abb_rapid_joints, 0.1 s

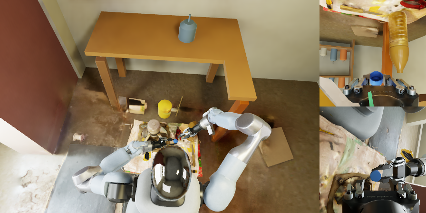R joints 61 61 -134 90 -43 40 44, 406 -96 326, -24 68 -69, -22 66 72, 58. L joints 46 -43 18 -107 146 -3 -23, 393 -55 282, 34 -90 -26, 94 35 0, 30. Camera -139 35 1568, 54 3 -84, 7 -100 1
T_ROB_R: MoveAbsJ [60.6,60.8,-133.7,89.8,-43.3,39.8,43.9], vmax, fine, tool0;
T_ROB_R: g_MoveTo 58.0;
T_ROB_L: MoveAbsJ [46.1,-42.8,18.4,-107.1,145.6,-3.5,-23.4], vmax, fine, tool0;
T_ROB_L: g_MoveTo 29.5;

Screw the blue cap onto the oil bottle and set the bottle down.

T_ROB_R: MoveAbsJ [60.9,62.0,-134.0,89.1,-44.2,39.7,44.9], vmax, fine, tool0;
T_ROB_R: g_MoveTo 57.1;
T_ROB_L: MoveAbsJ [45.2,-43.3,19.3,-106.8,145.6,-3.0,-23.0], vmax, fine, tool0;
T_ROB_L: g_MoveTo 0.0;
